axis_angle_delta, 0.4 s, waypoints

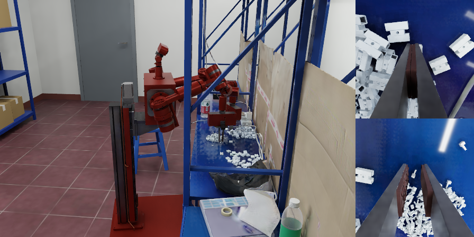R 414 -60 27, -1 0 -100, -100 0 1, 14. L 521 99 19, 1 -1 -100, -23 97 -1, 0. Base. Camera -24 -1785 804, 10 93 -34, 99 -10 0

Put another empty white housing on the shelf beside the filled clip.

right position: 0.0 0.0 0.0; gripper: 1.4
left position: -2.0 0.9 0.0; rotation: -0.32 -0.58 0.75 0.3
base: 0.0 0.0 0.0
